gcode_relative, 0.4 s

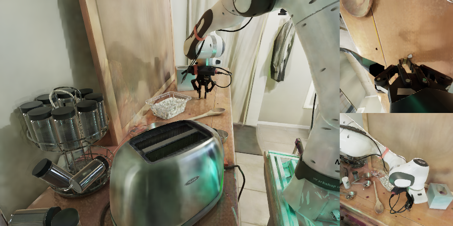R 411 -518 14, 0 0 -100, 99 -10 0, 27. Camera 262 518 405, 28 -86 -43, -95 -31 -2

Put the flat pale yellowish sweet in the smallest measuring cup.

G91 G1 X0.3 Y-0.3 Z-0.2 A0.1 B0.1 C0.2 S0.0
